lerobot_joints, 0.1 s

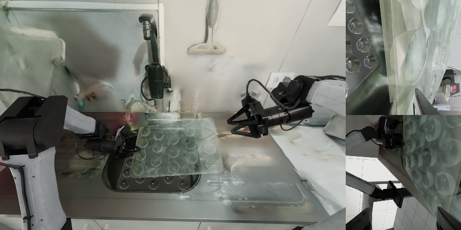R joints -5 90 81 -78 -64 -12, 293 -176 387, 10 89 -45, 21 -46 -87, 60. L joints 6 119 65 -49 74 26, 332 174 205, 5 -96 -27, -22 -28 94, 18. Camera -60 17 693, 80 1 -60, 2 -100 1
{"right_j1.pos": -5.2, "right_j2.pos": 90.3, "right_j3.pos": 80.8, "right_j4.pos": -77.9, "right_j5.pos": -63.5, "right_j6.pos": -12.0, "right_grip.pos": 61, "left_j1.pos": 6.5, "left_j2.pos": 119.0, "left_j3.pos": 65.4, "left_j4.pos": -48.7, "left_j5.pos": 73.9, "left_j6.pos": 26.0, "left_grip.pos": 19}

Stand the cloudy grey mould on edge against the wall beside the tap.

{"right_j1.pos": -5.2, "right_j2.pos": 90.3, "right_j3.pos": 80.8, "right_j4.pos": -77.7, "right_j5.pos": -63.6, "right_j6.pos": -11.9, "right_grip.pos": 61, "left_j1.pos": 6.5, "left_j2.pos": 118.6, "left_j3.pos": 65.3, "left_j4.pos": -49.3, "left_j5.pos": 77.1, "left_j6.pos": 27.0, "left_grip.pos": 0}
